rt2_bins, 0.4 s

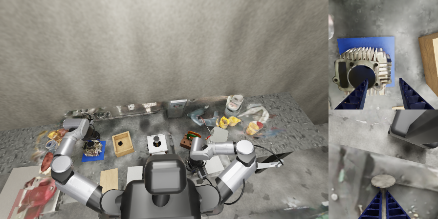R 227 -228 26, -20 -9 -98, -37 93 -1, 8. L 445 473 137, 18 2 -98, 6 -100 -1, 52. Camera -106 -21 1155, 62 -2 -78, -5 -100 -1

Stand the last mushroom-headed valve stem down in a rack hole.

0 146 141 156 123 119 110 255 128 128 128 128 128 128 127
